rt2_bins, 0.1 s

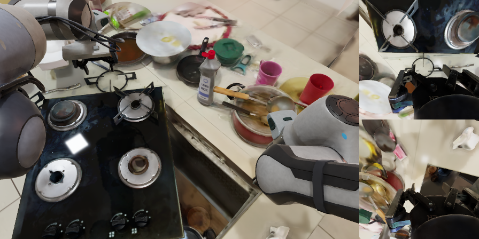R 407 -227 107, 9 9 -99, -86 51 -3, 88. L 750 318 136, 0 0 -100, -21 98 0, 87. Camera 148 2 748, 55 2 -84, 4 -100 0

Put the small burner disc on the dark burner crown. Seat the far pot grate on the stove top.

0 129 119 127 127 129 130 0 128 128 128 128 128 128 4
